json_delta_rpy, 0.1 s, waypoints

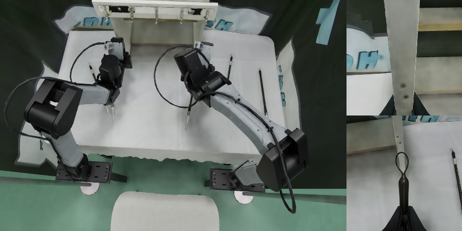R 373 -115 203, 75 -7 -65, -12 -99 -3, 6. L 493 191 134, 99 2 -16, 2 -100 -1, 12. Camera -46 -47 871, 32 1 -95, 6 -100 1

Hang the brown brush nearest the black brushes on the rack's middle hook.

{"right": {"position": {"x": -2.9, "y": 10.6, "z": 31.7}, "rotation": {"roll": 1.1, "pitch": -8.3, "yaw": -1.0}, "grip": 0.00}, "left": {"rotation": {"roll": -0.1, "pitch": 0.3, "yaw": -0.1}, "grip": 0.05}}
